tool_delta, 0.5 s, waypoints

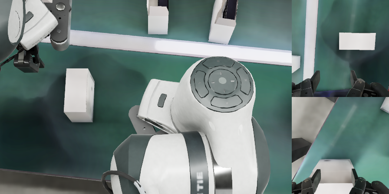R 74 721 129, -3 100 1, -43 -2 90, 62. L -214 674 297, 0 100 0, 1 0 -100, 62. Camera 852, 0 96 28, 100 0 0

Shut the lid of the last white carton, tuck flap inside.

R460497525502497500499 L500500500500500500499
